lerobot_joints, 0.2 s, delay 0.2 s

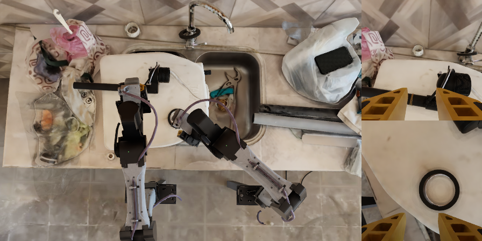R joints 49 91 89 -52 -9 -10, 248 98 237, 25 54 -81, 89 -46 -3, 31. L joints 5 67 71 -32 -1 -1, 367 266 326, 88 10 -47, 11 -99 0, 28. Camera 113 107 1343, 14 0 -99, 2 -100 0
{"right_j1.pos": 48.7, "right_j2.pos": 91.4, "right_j3.pos": 88.8, "right_j4.pos": -52.5, "right_j5.pos": -9.1, "right_j6.pos": -10.0, "right_grip.pos": 33, "left_j1.pos": 5.0, "left_j2.pos": 66.5, "left_j3.pos": 70.6, "left_j4.pos": -31.9, "left_j5.pos": -0.8, "left_j6.pos": -1.0, "left_grip.pos": 29}

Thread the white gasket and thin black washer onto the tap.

{"right_j1.pos": 49.8, "right_j2.pos": 93.1, "right_j3.pos": 89.2, "right_j4.pos": -52.5, "right_j5.pos": -7.5, "right_j6.pos": -11.2, "right_grip.pos": 33, "left_j1.pos": 5.8, "left_j2.pos": 66.3, "left_j3.pos": 69.2, "left_j4.pos": -32.0, "left_j5.pos": 0.1, "left_j6.pos": 0.2, "left_grip.pos": 30}
